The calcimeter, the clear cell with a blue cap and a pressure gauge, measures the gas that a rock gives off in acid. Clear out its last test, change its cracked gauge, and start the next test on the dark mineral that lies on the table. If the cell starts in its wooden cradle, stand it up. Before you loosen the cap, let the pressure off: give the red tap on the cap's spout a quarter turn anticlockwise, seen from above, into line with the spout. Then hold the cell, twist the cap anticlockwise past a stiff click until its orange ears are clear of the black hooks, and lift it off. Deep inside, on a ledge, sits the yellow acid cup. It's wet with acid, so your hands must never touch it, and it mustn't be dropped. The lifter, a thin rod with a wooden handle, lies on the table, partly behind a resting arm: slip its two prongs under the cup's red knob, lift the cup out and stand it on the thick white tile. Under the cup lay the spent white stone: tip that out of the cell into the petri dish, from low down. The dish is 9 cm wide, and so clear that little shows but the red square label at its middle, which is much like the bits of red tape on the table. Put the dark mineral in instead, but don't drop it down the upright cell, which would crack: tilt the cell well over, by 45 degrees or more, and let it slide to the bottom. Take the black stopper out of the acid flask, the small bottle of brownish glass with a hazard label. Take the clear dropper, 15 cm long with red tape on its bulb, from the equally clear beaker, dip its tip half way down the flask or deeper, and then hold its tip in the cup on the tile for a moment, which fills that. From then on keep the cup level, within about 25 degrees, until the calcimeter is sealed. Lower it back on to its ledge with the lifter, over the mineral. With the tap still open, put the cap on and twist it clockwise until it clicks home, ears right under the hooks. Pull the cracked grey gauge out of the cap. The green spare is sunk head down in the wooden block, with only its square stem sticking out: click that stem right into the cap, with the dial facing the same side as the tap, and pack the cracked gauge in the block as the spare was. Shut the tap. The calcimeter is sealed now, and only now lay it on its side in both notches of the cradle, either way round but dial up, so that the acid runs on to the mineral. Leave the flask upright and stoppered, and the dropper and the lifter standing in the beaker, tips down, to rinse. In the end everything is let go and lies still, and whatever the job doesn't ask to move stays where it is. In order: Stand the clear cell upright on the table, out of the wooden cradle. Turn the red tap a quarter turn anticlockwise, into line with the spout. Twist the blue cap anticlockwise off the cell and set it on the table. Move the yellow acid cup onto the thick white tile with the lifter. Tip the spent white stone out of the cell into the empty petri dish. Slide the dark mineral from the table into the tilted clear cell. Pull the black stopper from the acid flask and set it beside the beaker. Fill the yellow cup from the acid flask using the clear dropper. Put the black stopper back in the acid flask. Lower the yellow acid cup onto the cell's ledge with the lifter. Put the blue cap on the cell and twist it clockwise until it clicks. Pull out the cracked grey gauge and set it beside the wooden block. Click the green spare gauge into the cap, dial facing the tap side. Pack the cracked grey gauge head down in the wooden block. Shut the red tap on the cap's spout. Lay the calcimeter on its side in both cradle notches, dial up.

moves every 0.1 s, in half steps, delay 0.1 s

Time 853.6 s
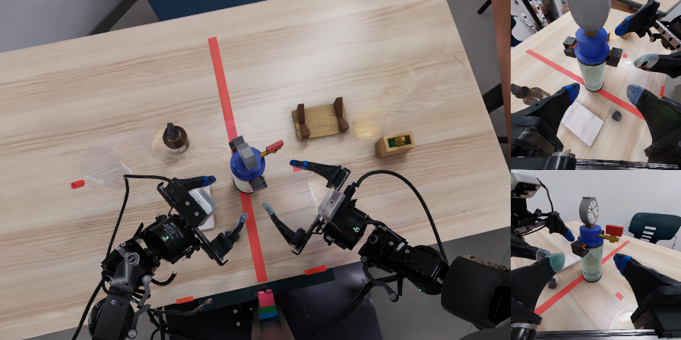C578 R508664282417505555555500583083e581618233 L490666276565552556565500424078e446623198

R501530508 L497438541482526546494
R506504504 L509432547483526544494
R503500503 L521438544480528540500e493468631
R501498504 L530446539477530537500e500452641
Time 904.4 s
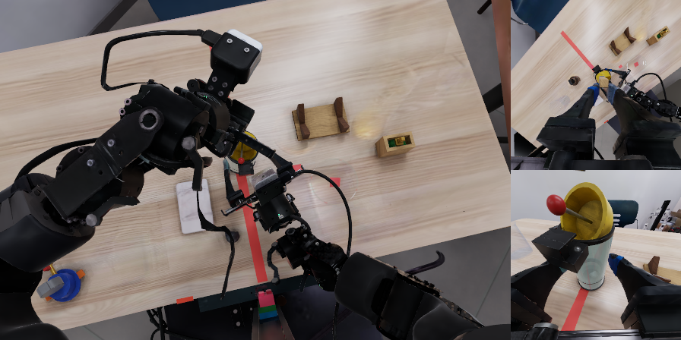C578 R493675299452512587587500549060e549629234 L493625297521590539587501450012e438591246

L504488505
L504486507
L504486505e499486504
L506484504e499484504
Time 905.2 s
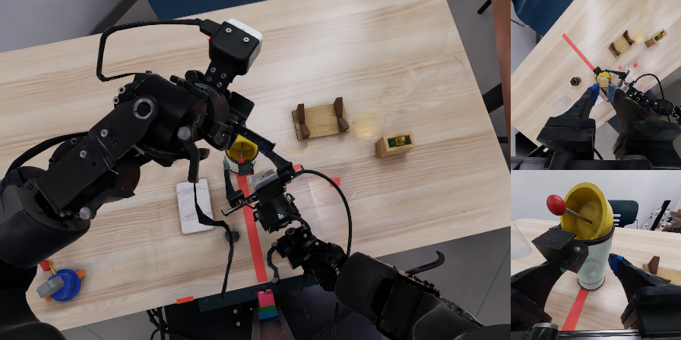C578 R493675299452512587587500549060e549629234 L493622298522589539586501450012e438589247

L503486503
L503490501
L503492503
L504494501
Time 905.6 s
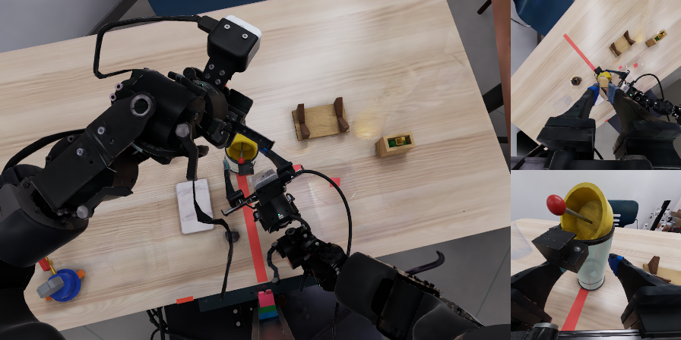C578 R493675299452512587587500549060e549629234 L492621298521590539587501450012e438588247

L504492501
L504494501
L505492503
L504494501
L503496501
hold
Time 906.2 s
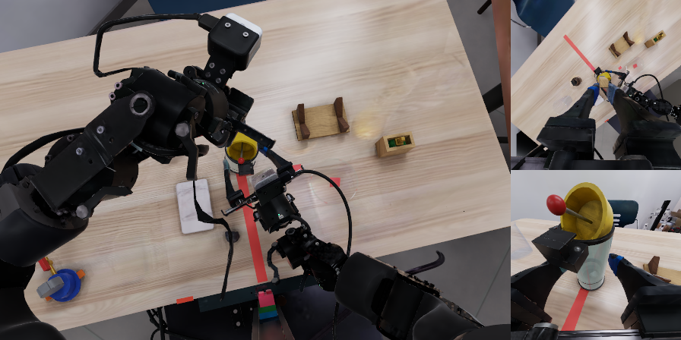C578 R493675299452512587587500549060e550629234 L493620298521589539586501450012e438588247

hold
R499496503 L489502487511496494490
R498492507497500499490 L477506476523492488490
R496492512497500497490 L468514466528490484490
R497492516497502497490 L471514463528492484490
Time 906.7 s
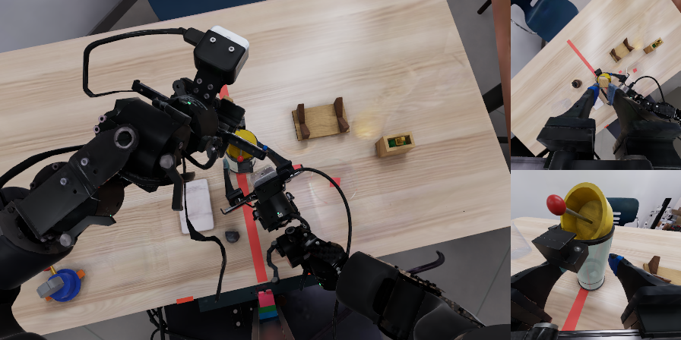C578 R493675299452515587588500548060e550629234 L490620296525583549588501453012e433590241

R493494517 L473516463529492486490
R492494521497502499490 L473518463527492487490
R492494521 L477522461527492485490
R492496520497500499490 L476524466527490485490
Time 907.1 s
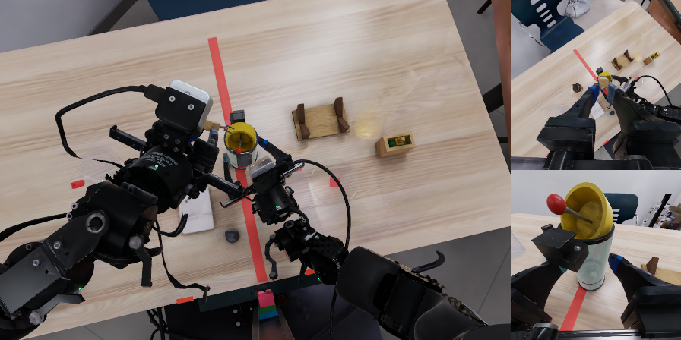C578 R493675303454519587588499547060e550628236 L484623289530565570591501459012e425595222

R489496518497500499490 L480532465525492485490e488508413
R490498520497502499490 L481536468527492485490e494506424
R492502513 L487542468525492485490
R495506510497500499490 L487546468525490485490
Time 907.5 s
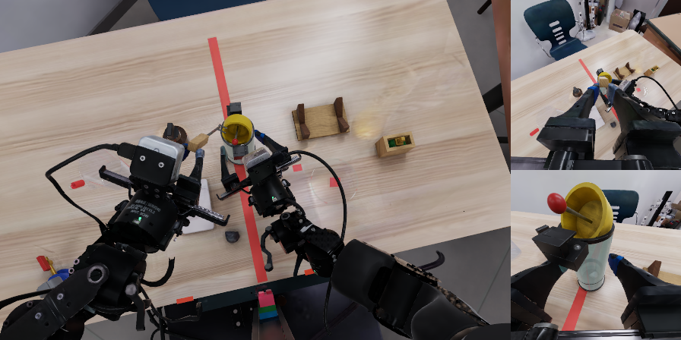C578 R491676306455521587589499546060e548628237 L481627285532547582594499465012e423596209

R499506504 L490556470523490486490
R501504504 L487560475520490489490
L492544482511494494490
L497536486509496495490
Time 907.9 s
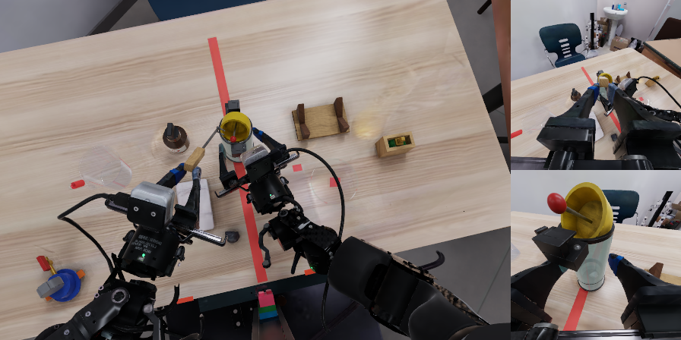C578 R491676306455521587589499546060e547628238 L479634281529529591595496471012e424599202

L499528490513496494490
L500534487510496492490
Re502496512 L501528489509498495490e518526484
Re502496512 L503524491507498496490e516524484
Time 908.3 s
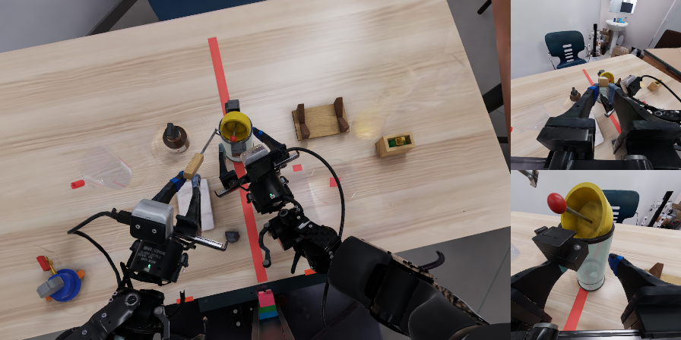C578 R491676307455521587589500546060e547628238 L479639280528519594596494473012e426603201

R497502497 L503516497
L509512501
L511510503
L509510501
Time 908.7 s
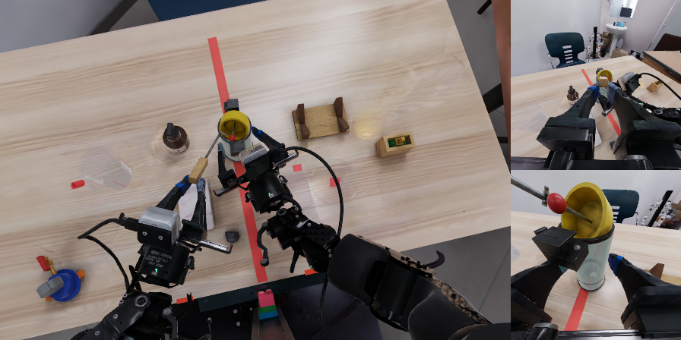C578 R490676307455521587589499546060e547627240 L480642280527516595596493474012e429607200

L504508501
L504504499
L503504497
L503504497
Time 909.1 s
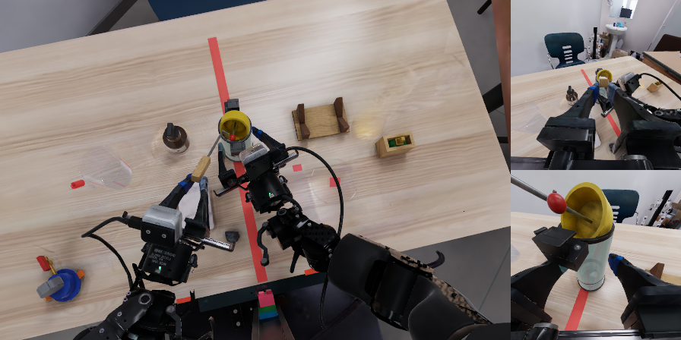C578 R490676307455521587589499546060e547627240 L480642280527516595596493474012e429608200

L501504497
L503504497
L501502497
hold
hold
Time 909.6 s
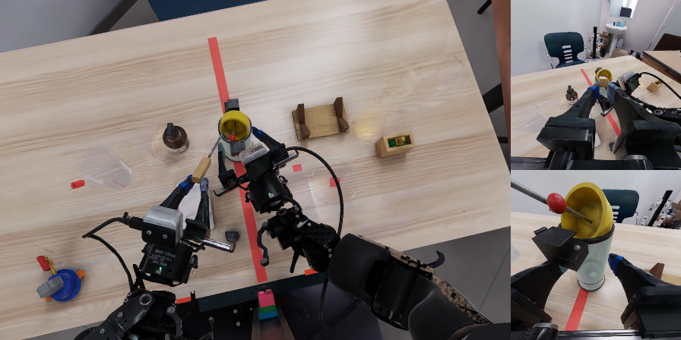C578 R490676307455521587589499546060e547627240 L481643280527516595596493474012e429608200

hold
L501504504
L503506508
L507506508
L510504505
L513502502
